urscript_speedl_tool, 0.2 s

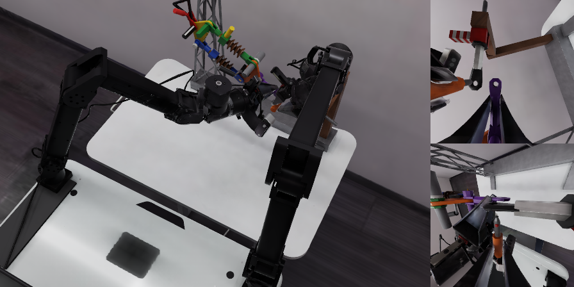R 152 921 757, -51 80 32, 68 60 -42, 14. L 148 949 831, 86 15 48, -24 96 13, 15. Camera 1233, 0 82 57, 100 0 0

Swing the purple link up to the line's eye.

speedl(in_tool([0.008, -0.011, -0.002, 0.01, -0.06, 0.01]), a=5) # right
rq_move(255) # right
speedl(in_tool([-0.005, -0.032, 0.006, 0.20, -0.02, -0.29]), a=5) # left
rq_move(255) # left
